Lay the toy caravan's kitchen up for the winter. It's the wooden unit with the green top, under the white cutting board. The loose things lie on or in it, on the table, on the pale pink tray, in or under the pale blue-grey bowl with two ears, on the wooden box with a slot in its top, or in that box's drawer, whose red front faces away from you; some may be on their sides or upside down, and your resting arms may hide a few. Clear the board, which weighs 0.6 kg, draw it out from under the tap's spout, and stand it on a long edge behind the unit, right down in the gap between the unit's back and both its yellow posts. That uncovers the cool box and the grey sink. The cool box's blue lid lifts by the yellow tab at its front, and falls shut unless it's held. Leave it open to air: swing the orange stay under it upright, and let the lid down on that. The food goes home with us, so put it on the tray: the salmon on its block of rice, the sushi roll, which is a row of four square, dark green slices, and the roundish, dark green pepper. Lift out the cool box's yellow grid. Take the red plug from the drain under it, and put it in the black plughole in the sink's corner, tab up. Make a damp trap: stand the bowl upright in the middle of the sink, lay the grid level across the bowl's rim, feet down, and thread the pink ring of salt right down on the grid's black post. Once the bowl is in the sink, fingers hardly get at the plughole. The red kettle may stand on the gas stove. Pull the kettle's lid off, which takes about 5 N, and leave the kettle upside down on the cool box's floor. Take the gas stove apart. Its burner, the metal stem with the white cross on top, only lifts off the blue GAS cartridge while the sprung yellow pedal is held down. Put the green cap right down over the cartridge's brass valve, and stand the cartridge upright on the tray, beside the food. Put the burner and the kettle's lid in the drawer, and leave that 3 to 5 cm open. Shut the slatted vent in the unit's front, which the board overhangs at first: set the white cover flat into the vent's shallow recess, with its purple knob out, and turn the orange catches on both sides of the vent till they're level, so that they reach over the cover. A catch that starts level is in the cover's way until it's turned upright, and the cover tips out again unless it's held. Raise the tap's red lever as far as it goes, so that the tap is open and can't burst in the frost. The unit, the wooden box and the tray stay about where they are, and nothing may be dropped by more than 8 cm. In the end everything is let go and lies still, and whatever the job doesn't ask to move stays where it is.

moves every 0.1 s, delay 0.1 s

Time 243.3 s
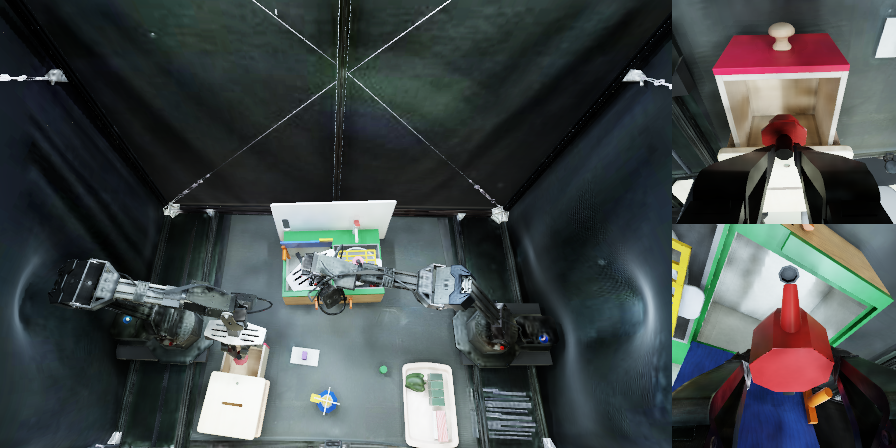C565 R488773339485596522417500445056 L442774282496594465401501513013

R500491502
R500491502
R500491502
R500491502
R500491502
R500492501
R500492502
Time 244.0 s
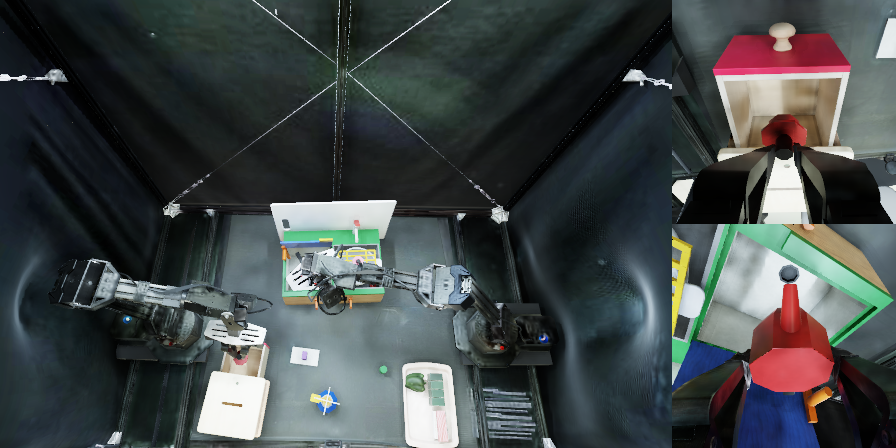C565 R488773339486596522417500444056 L442774282496594465401500513013

R499501505 L500508497
R499511508 L499516495
R499523511500501500490 L499523492
R500531512499502499490 L498527490
R500534511500506499490 L498529489
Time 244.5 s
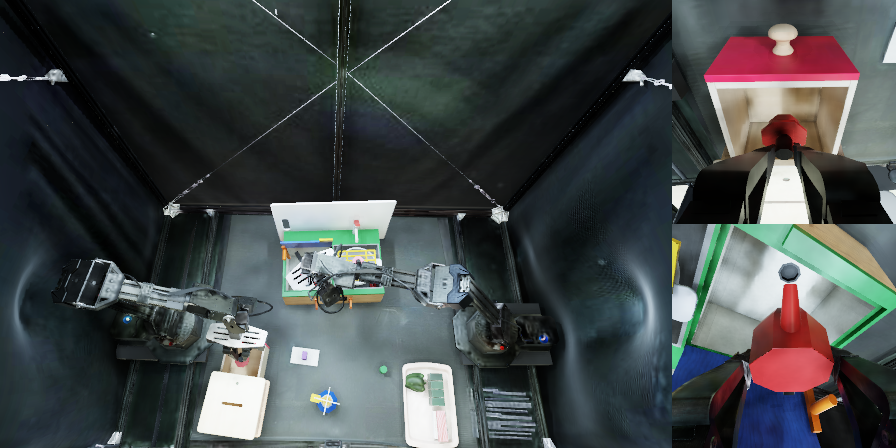C565 R487778342485596522417499445056 L442780281496594465401500511013

R500534509500509500490 L498529488
R500533505500515500490 L498529488
R501533502500520499490 L497529489
R502527501499524498490 L497524491
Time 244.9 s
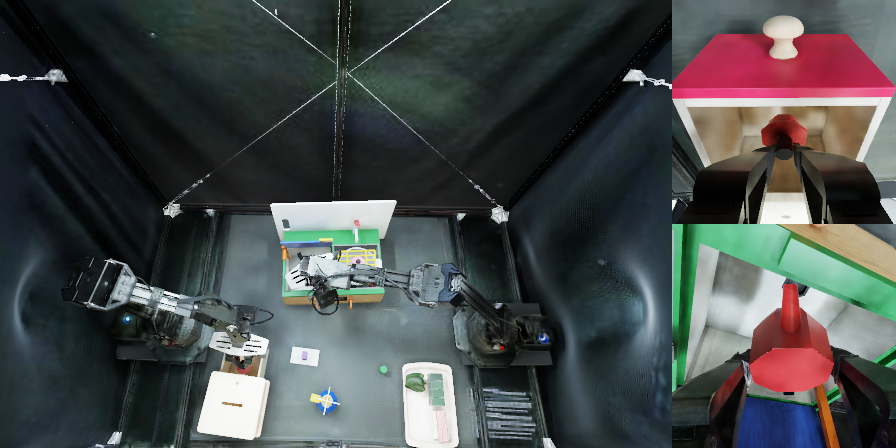C565 R487792345489596524408500460056 L441792277496594465401500511013

R500520501499526499490 L498519492
R498510499500521500490 L499514494
R498505497500516500490 L498511495
R498500497500508500490 L498506497
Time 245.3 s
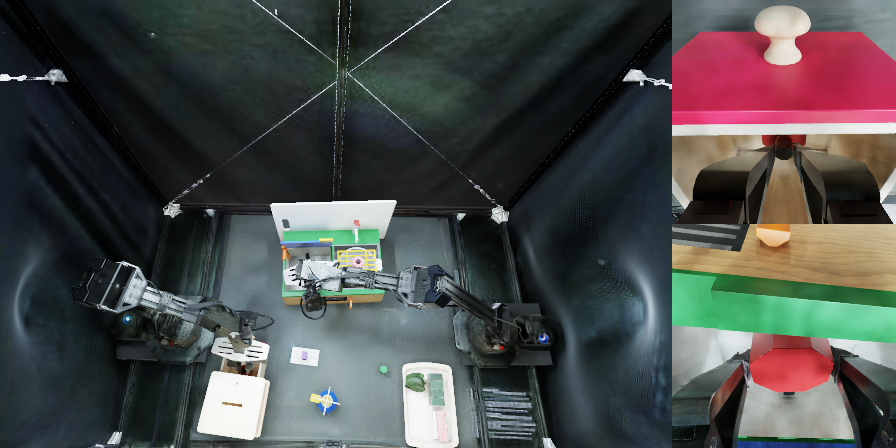C565 R487799346497597525401501485056 L441797275496594465401500511013

R497496496500503501490 L498503497
R497494495 L498501498500502500517
R497493495 L498500499500502500517
R498494496 L499500499500502500513
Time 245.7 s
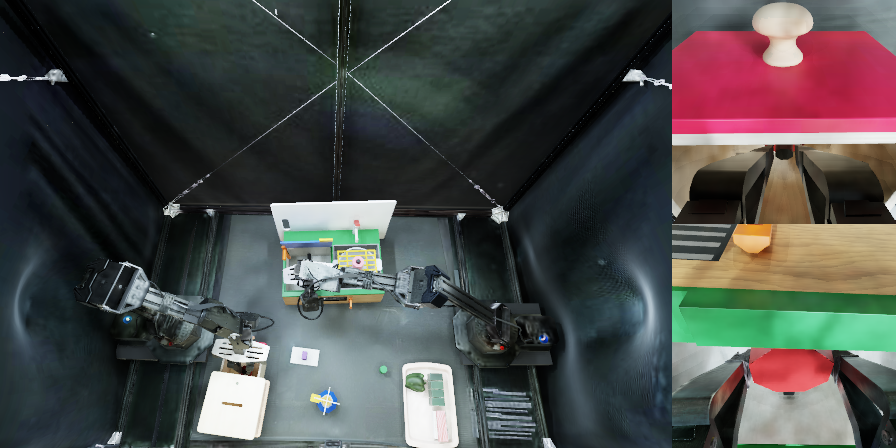C565 R488800346499597525401502490056 L441798275496594465401500510021

R498494495
R498494496 L499500498
R498494495 L499499498
R498494495
R498494495
R498494496
R498494495
R497494496
